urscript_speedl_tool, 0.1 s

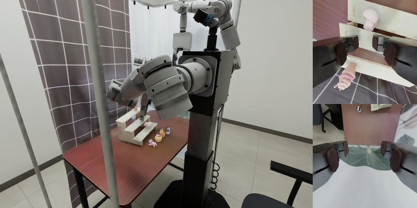R 208 160 1343, -2 100 -3, -80 0 60, 101. L -109 517 1114, -19 96 23, -22 18 -96, 51. Camera 651, 0 34 94, 100 0 0

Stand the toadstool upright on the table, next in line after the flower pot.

speedl(in_tool([0.000, 0.000, 0.000, 0.00, 0.00, 0.00]), a=5) # right
rq_move(0) # right
speedl(in_tool([0.060, -0.006, -0.075, -0.04, 0.12, 0.17]), a=5) # left
rq_move(59) # left
